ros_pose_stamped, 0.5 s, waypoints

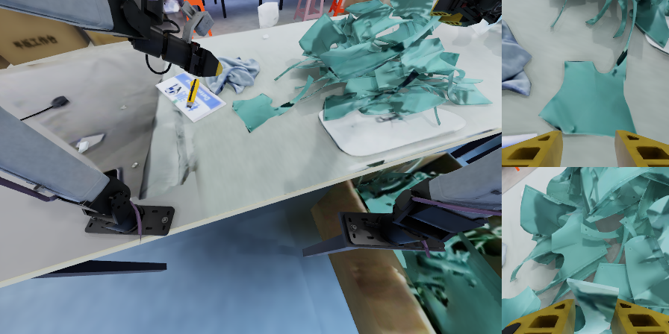R 452 -426 265, 81 17 -57, -6 -93 -36, 22. L 388 127 171, 40 -72 -57, -77 -60 21, 33. Camera -87 1 415, 52 4 -85, 4 -100 -2
right_pose: {position: {x: 0.4519, y: -0.4265, z: 0.2651}, orientation: {x: -0.879, y: 0.107, z: -0.440, w: 0.151}}
right_gripper: {position: 0.0221}
left_pose: {position: {x: 0.3877, y: 0.1266, z: 0.1709}, orientation: {x: 0.815, y: -0.347, z: 0.368, w: 0.284}}
left_gripper: {position: 0.0330}

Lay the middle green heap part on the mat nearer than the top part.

right_pose: {position: {x: 0.3655, y: -0.3211, z: 0.2323}, orientation: {x: -0.877, y: 0.111, z: -0.427, w: 0.189}}
right_gripper: {position: 0.0000}
left_pose: {position: {x: 0.3463, y: 0.2534, z: 0.2194}, orientation: {x: 0.871, y: -0.271, z: 0.379, w: 0.156}}
left_gripper: {position: 0.0344}
